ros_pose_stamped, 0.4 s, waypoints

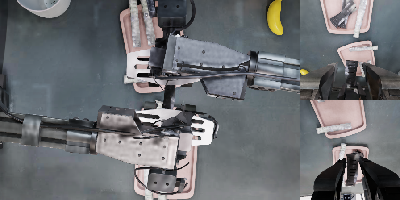R 69 -28 181, 0 -1 -100, -1 -100 1, 21. L 8 -26 172, 27 -1 -96, 8 100 1, 46. Camera -8 -11 854, 5 3 -100, 2 -100 -3
right_pose: {position: {x: 0.0694, y: -0.0279, z: 0.1808}, orientation: {x: 1.000, y: -0.006, z: 0.000, w: 0.005}}
right_gripper: {position: 0.0212}
left_pose: {position: {x: 0.0075, y: -0.0261, z: 0.1716}, orientation: {x: 0.042, y: 0.990, z: -0.001, w: 0.136}}
left_gripper: {position: 0.0460}

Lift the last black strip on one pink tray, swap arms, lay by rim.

right_pose: {position: {x: 0.0693, y: -0.0275, z: 0.1812}, orientation: {x: 1.000, y: -0.004, z: 0.000, w: 0.005}}
right_gripper: {position: 0.0144}
left_pose: {position: {x: 0.0091, y: -0.0254, z: 0.1718}, orientation: {x: 0.039, y: 0.990, z: -0.004, w: 0.136}}
left_gripper: {position: 0.0138}
